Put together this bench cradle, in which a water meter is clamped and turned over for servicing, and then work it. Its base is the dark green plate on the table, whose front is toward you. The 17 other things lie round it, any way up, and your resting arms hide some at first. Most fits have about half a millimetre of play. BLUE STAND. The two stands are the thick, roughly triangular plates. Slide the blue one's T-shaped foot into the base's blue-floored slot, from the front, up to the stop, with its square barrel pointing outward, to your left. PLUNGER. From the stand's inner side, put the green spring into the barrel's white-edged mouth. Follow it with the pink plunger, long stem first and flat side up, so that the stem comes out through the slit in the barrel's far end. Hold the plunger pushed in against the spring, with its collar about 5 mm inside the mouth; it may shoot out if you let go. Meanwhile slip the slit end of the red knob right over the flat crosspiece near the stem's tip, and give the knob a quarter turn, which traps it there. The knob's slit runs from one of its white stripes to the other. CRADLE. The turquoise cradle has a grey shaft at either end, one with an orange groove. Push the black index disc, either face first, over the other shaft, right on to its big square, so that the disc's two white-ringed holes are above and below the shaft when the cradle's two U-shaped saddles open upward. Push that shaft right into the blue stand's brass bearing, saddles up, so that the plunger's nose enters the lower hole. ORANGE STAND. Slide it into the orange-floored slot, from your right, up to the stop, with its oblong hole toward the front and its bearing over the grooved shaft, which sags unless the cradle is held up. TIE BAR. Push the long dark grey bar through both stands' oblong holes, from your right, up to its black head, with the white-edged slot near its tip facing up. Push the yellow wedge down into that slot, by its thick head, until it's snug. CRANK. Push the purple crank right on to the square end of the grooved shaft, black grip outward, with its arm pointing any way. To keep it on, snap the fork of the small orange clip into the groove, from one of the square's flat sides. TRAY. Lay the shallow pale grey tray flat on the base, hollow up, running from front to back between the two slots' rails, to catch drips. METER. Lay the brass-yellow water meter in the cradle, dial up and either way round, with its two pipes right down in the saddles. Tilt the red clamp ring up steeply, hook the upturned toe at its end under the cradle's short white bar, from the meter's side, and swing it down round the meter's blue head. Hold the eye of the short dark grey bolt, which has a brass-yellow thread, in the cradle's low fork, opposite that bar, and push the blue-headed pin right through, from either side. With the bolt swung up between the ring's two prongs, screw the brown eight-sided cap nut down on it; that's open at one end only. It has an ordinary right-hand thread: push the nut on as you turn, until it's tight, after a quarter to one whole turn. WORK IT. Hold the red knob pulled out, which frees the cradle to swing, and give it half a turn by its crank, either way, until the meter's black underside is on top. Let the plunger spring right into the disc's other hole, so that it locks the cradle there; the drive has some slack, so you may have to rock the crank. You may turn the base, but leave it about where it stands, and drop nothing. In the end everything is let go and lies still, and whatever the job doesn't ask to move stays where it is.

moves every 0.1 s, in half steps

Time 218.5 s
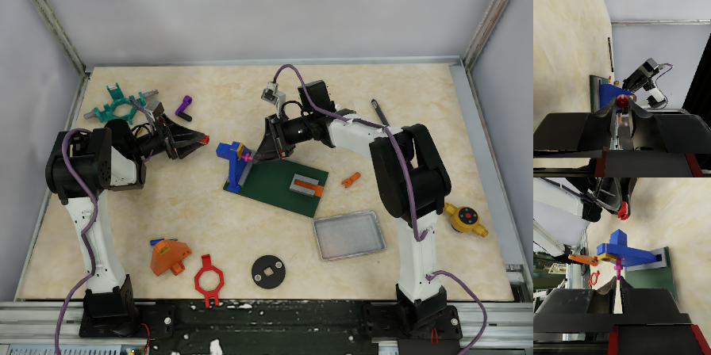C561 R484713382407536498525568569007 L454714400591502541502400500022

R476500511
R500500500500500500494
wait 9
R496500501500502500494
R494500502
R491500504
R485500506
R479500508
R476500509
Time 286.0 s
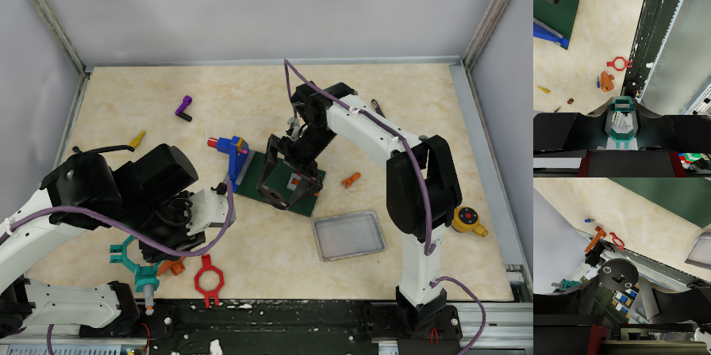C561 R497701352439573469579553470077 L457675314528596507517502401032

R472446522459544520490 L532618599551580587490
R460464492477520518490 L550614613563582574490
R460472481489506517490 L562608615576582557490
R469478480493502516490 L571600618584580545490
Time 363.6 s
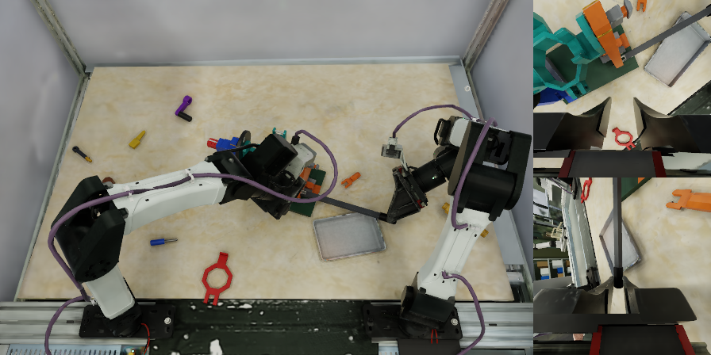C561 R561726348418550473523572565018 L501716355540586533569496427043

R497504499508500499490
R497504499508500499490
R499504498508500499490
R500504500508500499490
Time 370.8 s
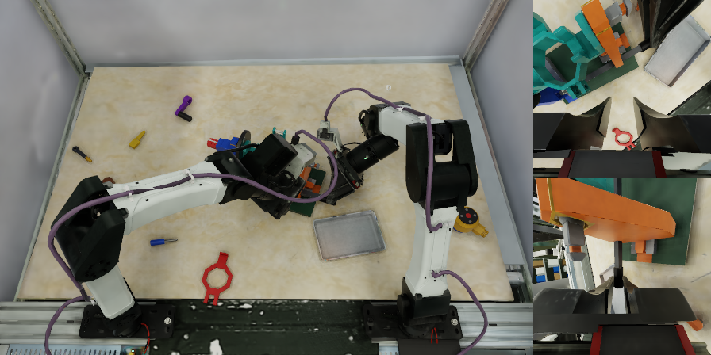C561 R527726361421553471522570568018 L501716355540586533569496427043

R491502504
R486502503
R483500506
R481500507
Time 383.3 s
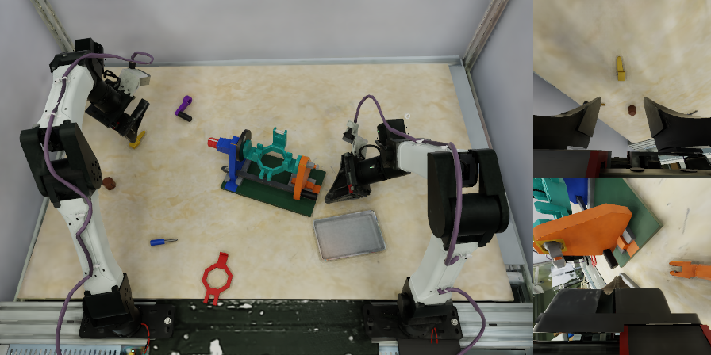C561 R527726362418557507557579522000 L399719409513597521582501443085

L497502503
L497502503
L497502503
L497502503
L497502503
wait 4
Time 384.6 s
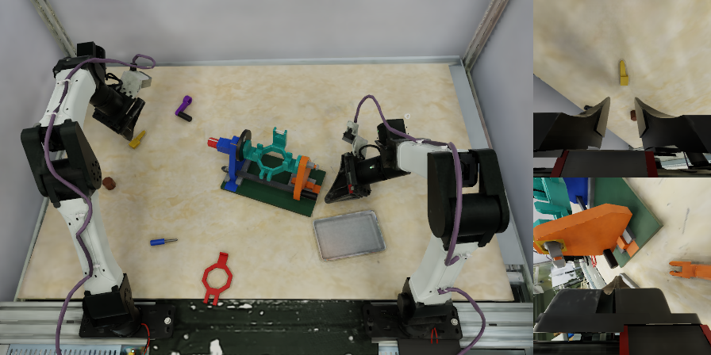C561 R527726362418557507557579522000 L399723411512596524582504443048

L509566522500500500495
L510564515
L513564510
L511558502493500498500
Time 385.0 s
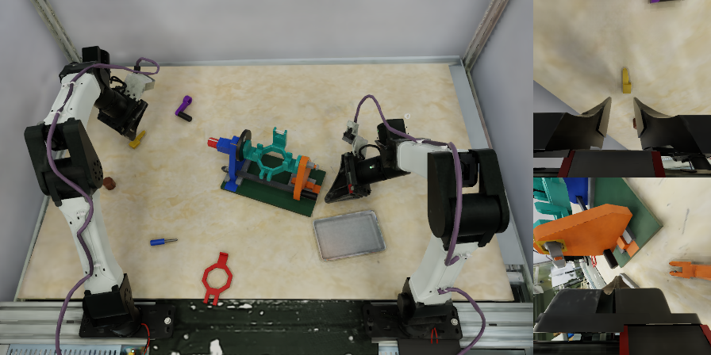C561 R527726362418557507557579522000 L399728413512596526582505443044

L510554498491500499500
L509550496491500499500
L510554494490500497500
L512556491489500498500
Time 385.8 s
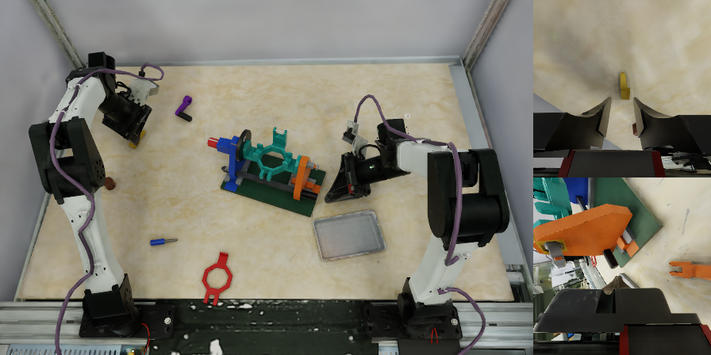C561 R527726362418557507557579522000 L400732413512596524581505442044

L508536493490498497500
L508536493490498497500
L508536493490498497500
L506532493493500498500
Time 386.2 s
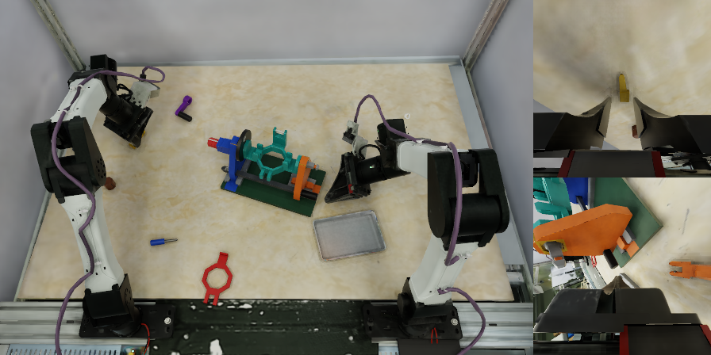C561 R527726362418557507557579522000 L401736413512597522582503443044

L506518498
L504502500
L503496501
L501496502
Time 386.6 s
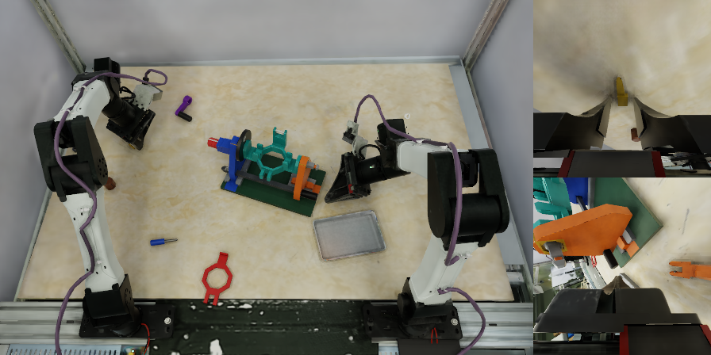C561 R527726362418557507557579522000 L401737412513597521582502442044

hold
hold
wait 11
L500498500500500500460
L500496500500500500460
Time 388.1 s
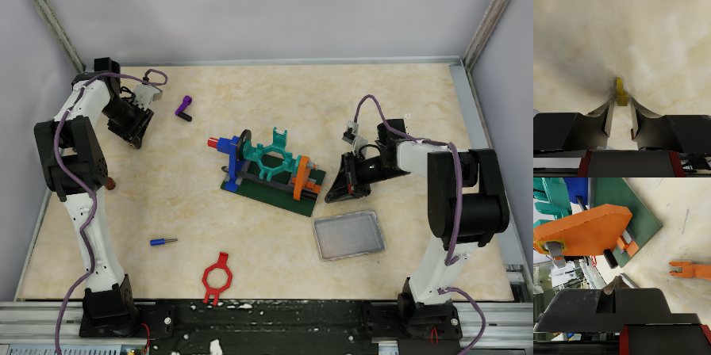C561 R527726362418557507557579522000 L401737412513597521582502442025

L498498501500500500468
L498498501500500500482
L498498501500500500481
L498498501500500500481
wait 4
L501466491496518501490
L503434480494536500490
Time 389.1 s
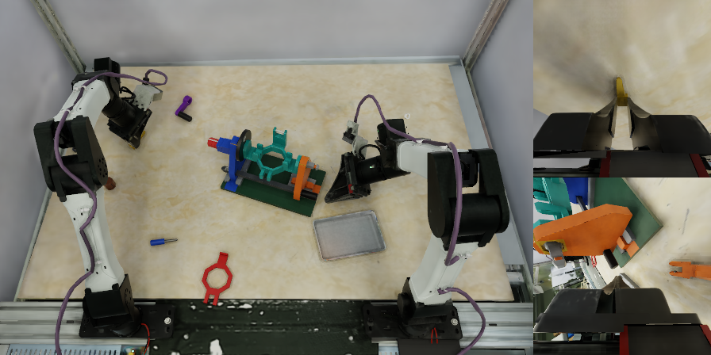C561 R527726362418557507557579522000 L401736412513597519580501440019

L507432495501566502490
L511446511509588501490
L514492503504574499490
L515530494498552494490
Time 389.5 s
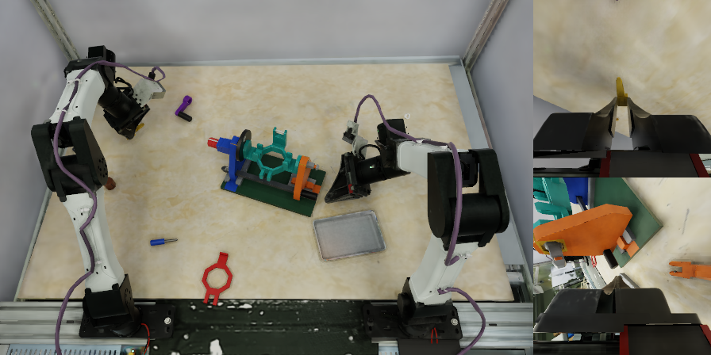C561 R527726362418557507557579522000 L401728414517597518559505419019

L515540490493528494490
L513540489493516494490
L512538487492510495490
L511536489492508495490
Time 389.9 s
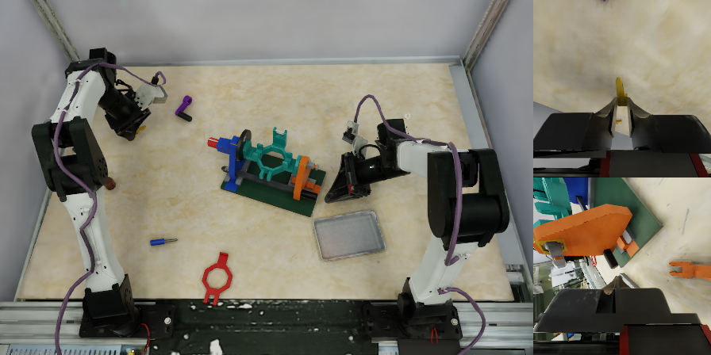C561 R527726362418557507557579522000 L402729413518597517552505415019

L510530494493506494490
L510530494493506494490
L510526494494504496490
L507516495
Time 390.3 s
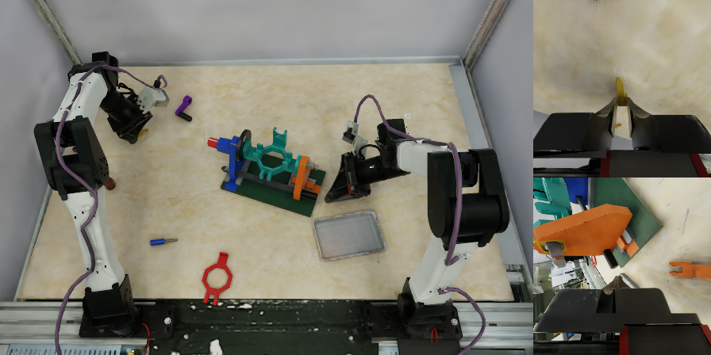C561 R527726362418557507557579522000 L403733412520597514551502414019

L505506496
L504500499
hold
hold
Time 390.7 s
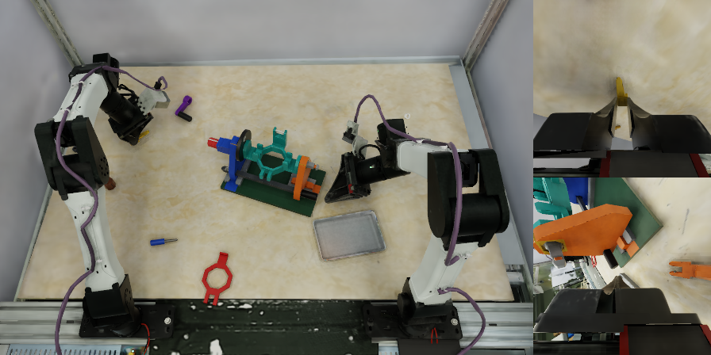C561 R527726362418557507557579522000 L403733412521597513550501414019

hold
L501504504
L502510506
L500514506503500501490
L500518506
L501520502
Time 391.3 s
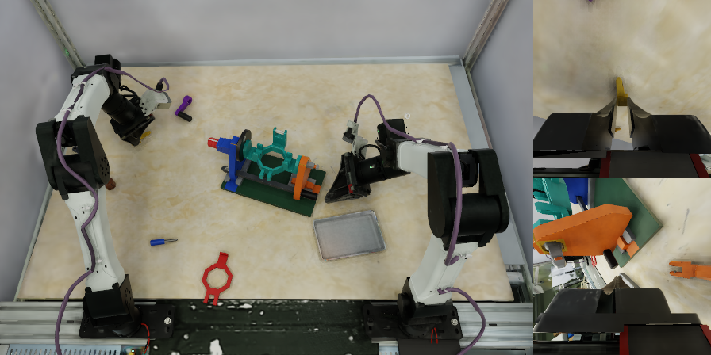C561 R527726362418557507557579522000 L404735412521597514550501413019

L498518501
L498512501
L499506503
L498498507
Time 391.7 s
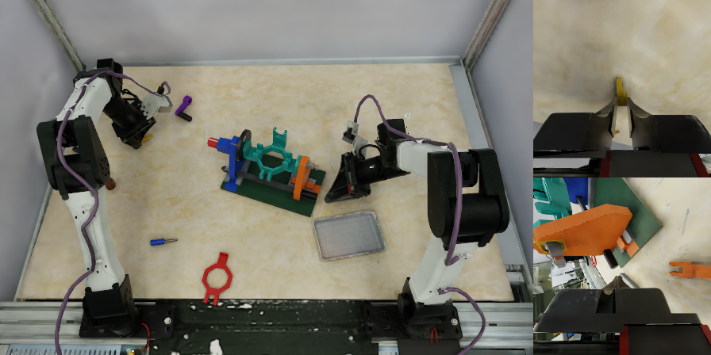C561 R527726362418557507557579522000 L404737411521597513550501413019

L497496508
L498496505
L498496505
L498496505
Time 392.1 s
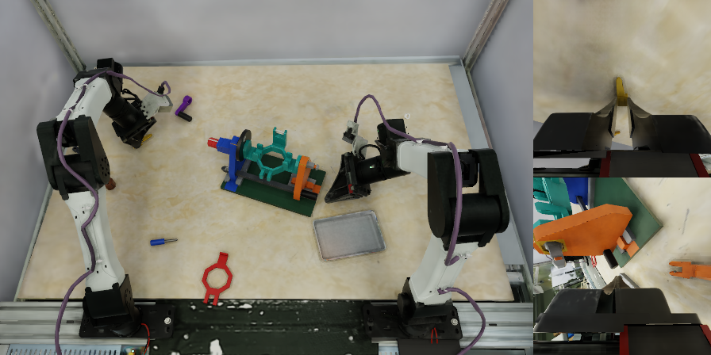C561 R527726362418557507557579522000 L404737412521597514550501413019

L497498503
L497496503
L499496503
L498498501
hold
L498498501
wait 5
L498498501498500501524
L498498501498500501524
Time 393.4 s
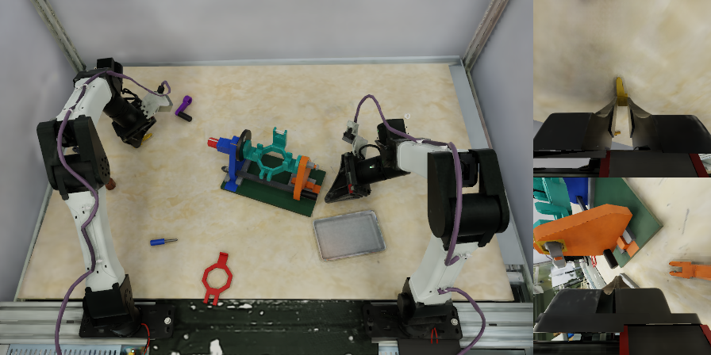C561 R527726362418557507557579522000 L404737412521597514550502413029

L498498501498500501522
hold
hold
hold
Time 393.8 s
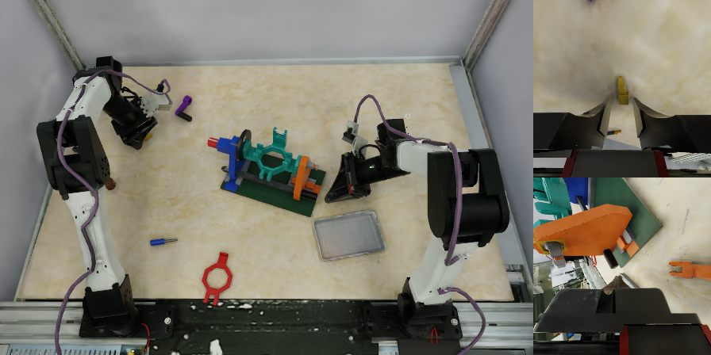C561 R527726362418557507557579522000 L404736413521597515550503413042

L500504496
L500508496
L500508496
L492474479492498501500
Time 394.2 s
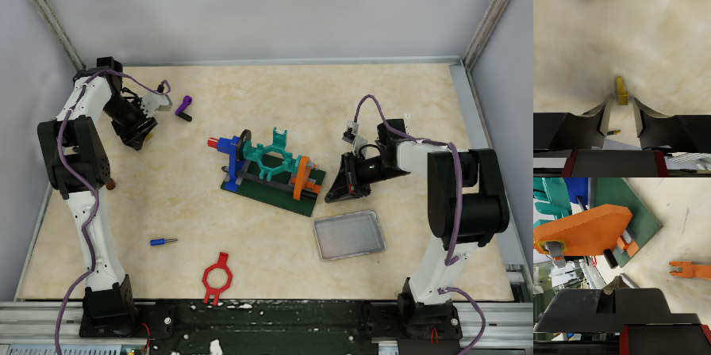C561 R527726362418557507557579522000 L404737412521597513550501413042

L484440465487494501500
L474398454485476512500
L466372447485460521500
L464354430488428535500
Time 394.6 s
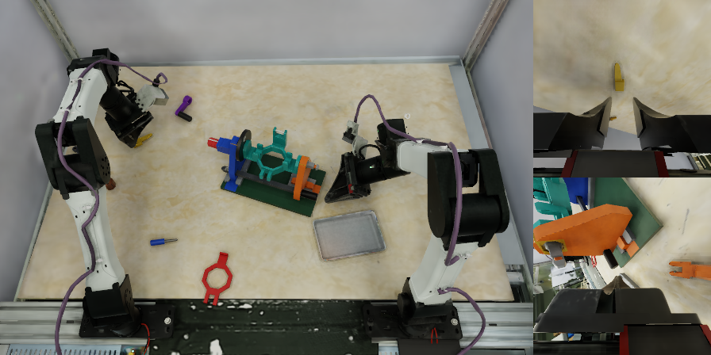C561 R527726362418557507557579522000 L401728409514599508557498418042

L463334420494404545500
L472332416504384548500
L483340423514374548500
L491374433521368537512
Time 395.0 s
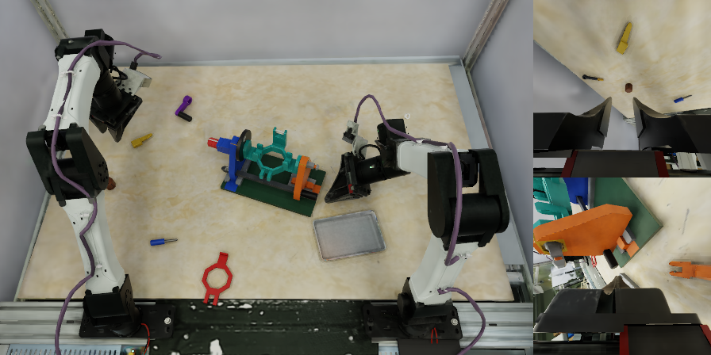C561 R527726362418557507557579522000 L398707398490599507588512454043

L495404442525364527512
L498432456529362514517
L501448470534362506509
L505462485537362496514
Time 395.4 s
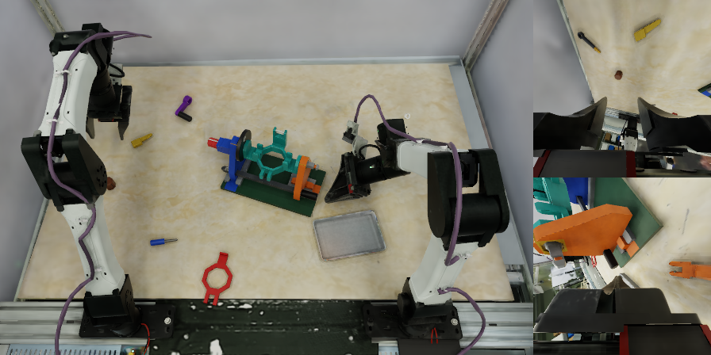C561 R527726362418557507557579522000 L399700393478597505597521514062

L507472495538362492508
L506488504534364483513
L504502511529364476508
L502514523526366468513
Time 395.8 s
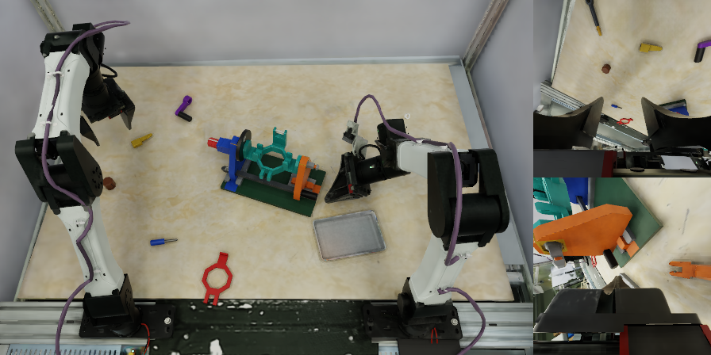C561 R527726362418557507557579522000 L401700393481598504571511569077

L503516535526366462508
L504522548524368456508
L500530556521370453500
L495538564515372449500
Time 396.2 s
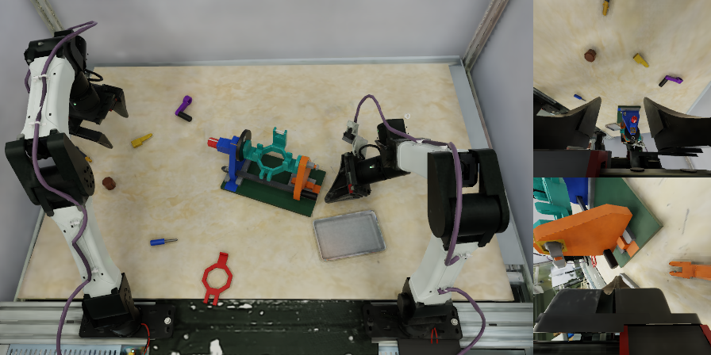C561 R527726362418557507557579522000 L401704397497600505519496598085

L490546568511376444500
L481560567506388444500
L477570563502398445500
L478572543499426458500
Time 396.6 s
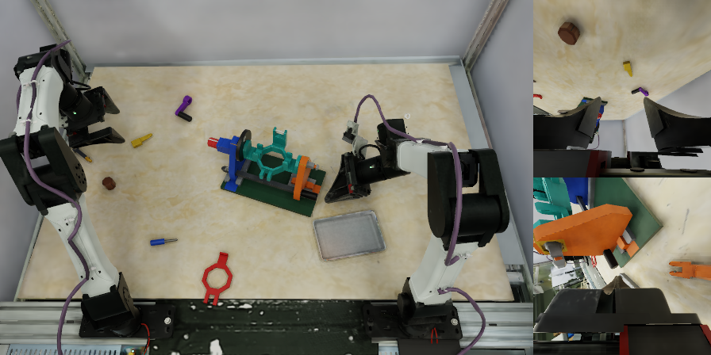C561 R527726362418557507557579522000 L398713405516598509467497594085

L482572526497450469500
L492548512497472482500
L495528508500484489500
L496510506502490495500
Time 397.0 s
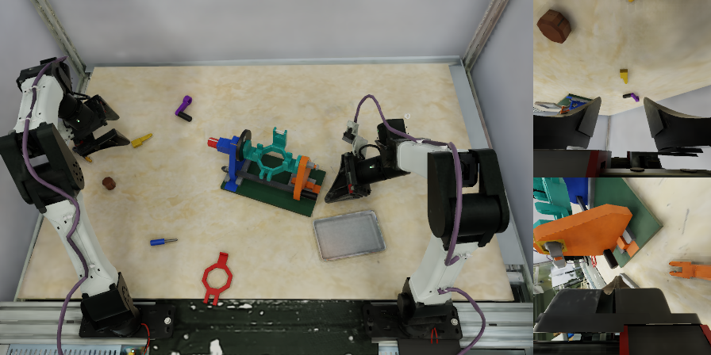C561 R527726362418557507557579522000 L397719407523597510453502588085

L494506502503494497500
L496506500501494497500
L497506497500494496500
L496504495
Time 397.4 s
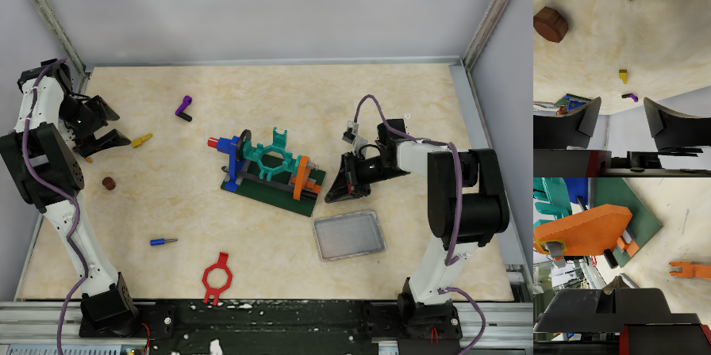C561 R527726362418557507557579522000 L397721407524597510452503588085

L495498498
L496494500
L499492503
L501492502
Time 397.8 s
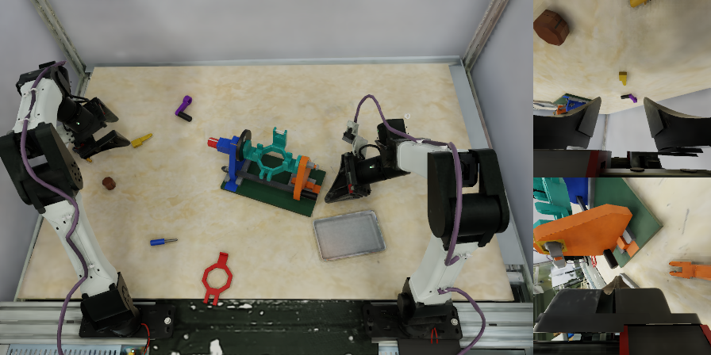C561 R527726362418557507557579522000 L396721407525596511450503587085

L503492501
L502492499
L502492499
L502492499
L502492499
L500492500
L500494500
L500494500
L502496499
hold
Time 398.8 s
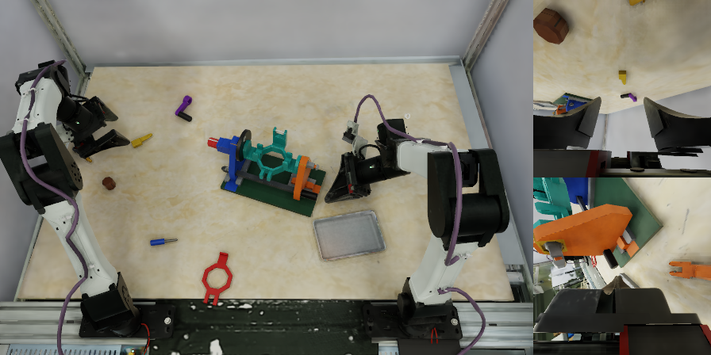C561 R527726362418557507557579522000 L396720407524596512450502587085

hold
hold
hold
hold
L500530511503500503463
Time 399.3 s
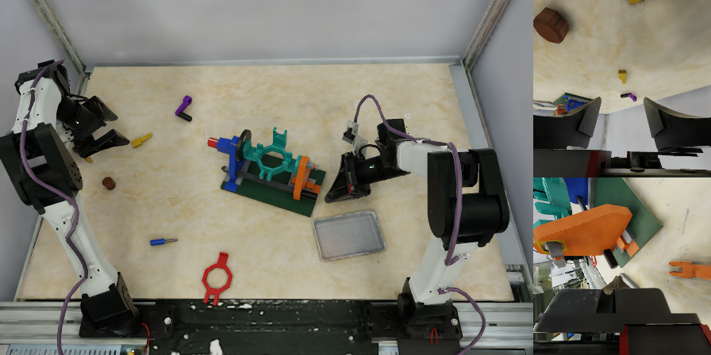C561 R527726362418557507557579522000 L396720407524596512450502587081

L502552521506500504463
L502564527508498505472
L504562526508498503494
L507558523506500504495
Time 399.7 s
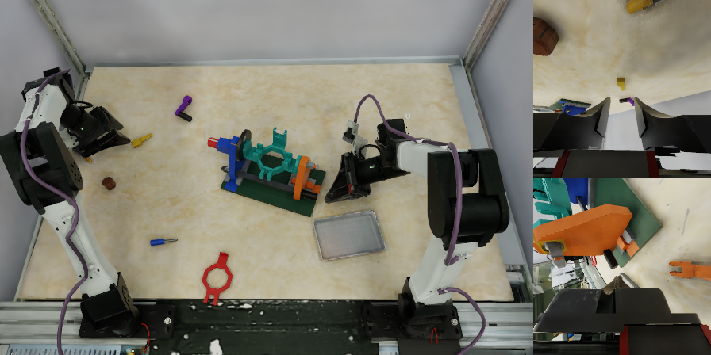C561 R527726362418557507557579522000 L397727408524596514450500586046

L509556518
L510554513499500503500
L509552507
L508552503494500500500
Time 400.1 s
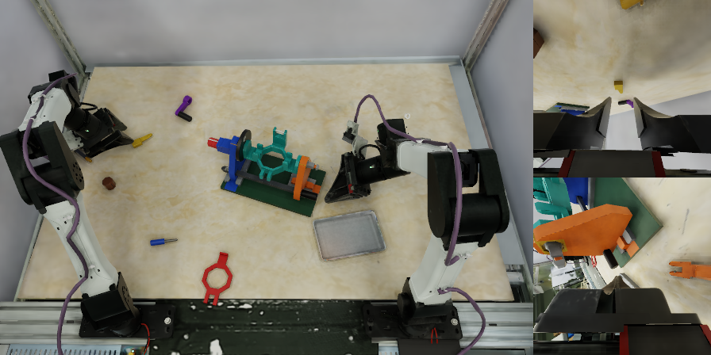C561 R527726362418557507557579522000 L398729410523596517450497586044

L510556498491500499500
L509556496489500500500
L511560496489502500500
L512558493489502500500
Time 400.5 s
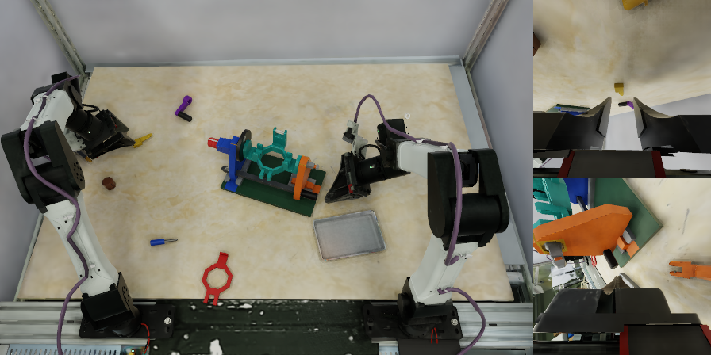C561 R527726362418557507557579522000 L398731410523596516450498586044

L510554494489502500500
L507548495491500499500
L505544496492500501500
L505544496492500501500
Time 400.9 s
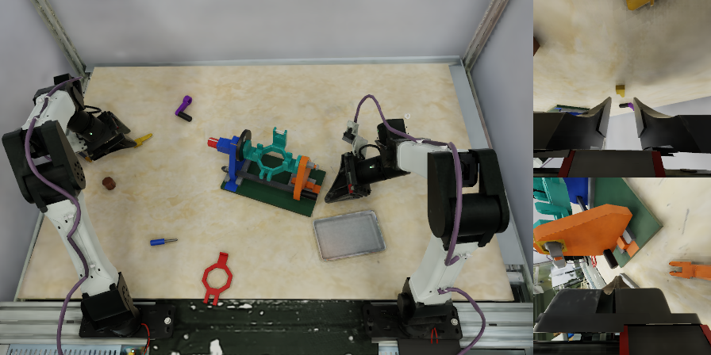C561 R527726362418557507557579522000 L399733409523596515450499587044

L505544496492500501500
L505538496492500501500
L503526497
L500508500
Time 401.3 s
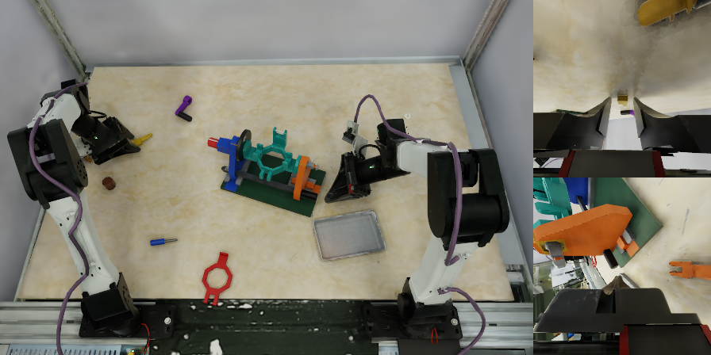C561 R527726362418557507557579522000 L400738409523597511450502587044

L497498503
L498494501
L499494503
L499494503
L498494501
L498494501
L499494503
L499496503
L499496503
L499496503
L499496503
L498496501
L499496503
L499496503
L499496503
L499496503
L499496503
L499496503502500499460
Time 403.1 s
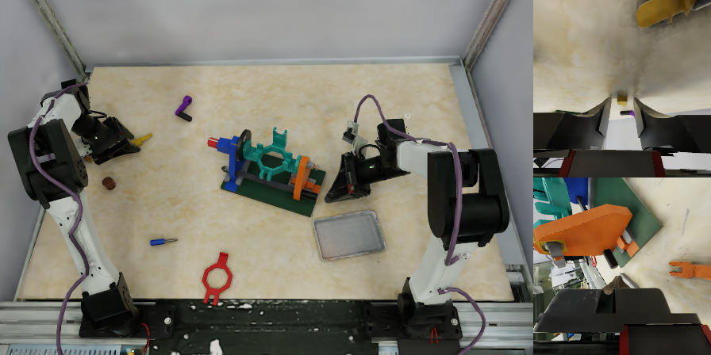C561 R527726362418557507557579522000 L399738409523597511450502587038

L499496503502500499460
L501496502502500499468
L500496500502500499481
L500496500502500499481
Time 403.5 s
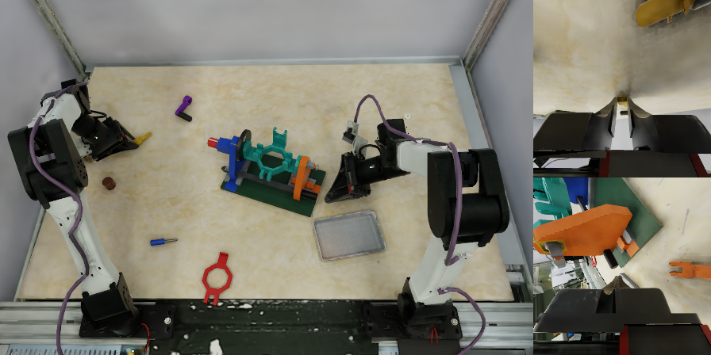C561 R527726362418557507557579522000 L399738409523597511450502587019

L500498500502500499481
hold
hold
hold
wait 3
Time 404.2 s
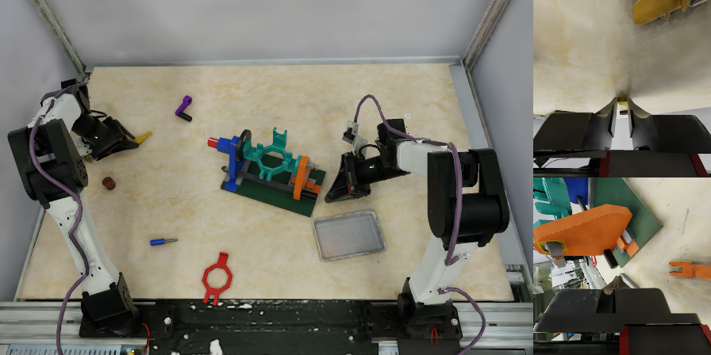C561 R527726362418557507557579522000 L399738409523597512450501587019

L501498497
L500498496
L501498497
L501498497
hold
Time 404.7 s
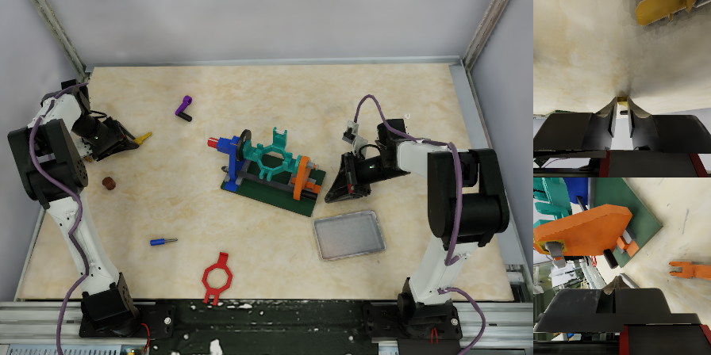C561 R527726362418557507557579522000 L400738409523596512450501587019

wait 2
L508472503512520508490
L516444509528542517490
L538426509552572534490
L559418514570594548490
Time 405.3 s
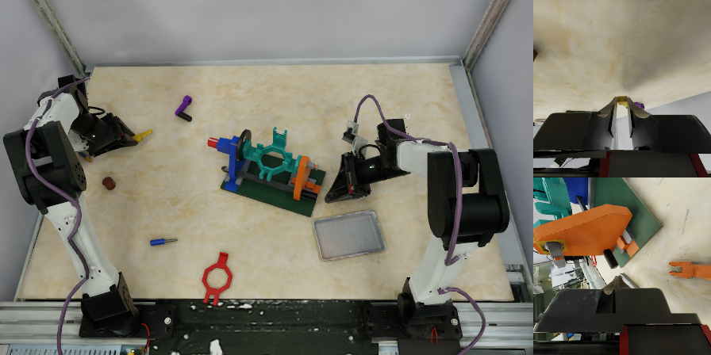C561 R527726362418557507557579522000 L402731408520596520466488593019

L578428508578604558490
L583440511581606561490
L576450509583600564490
L574452508585596566490
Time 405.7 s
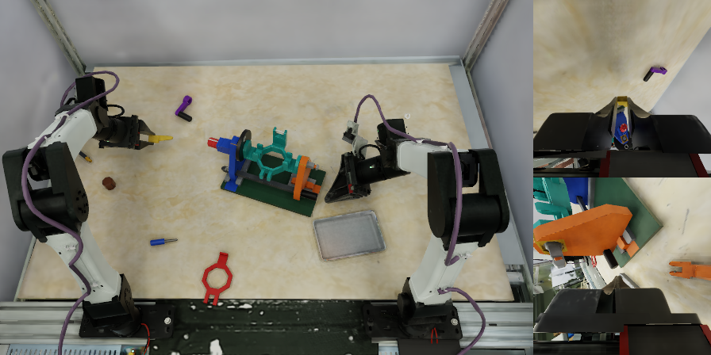C561 R527726362418557507557579522000 L417722403516589544519454587019

L574446508589590569490
L577434511594588571490
L578424508601582572490
L578418506605576573490
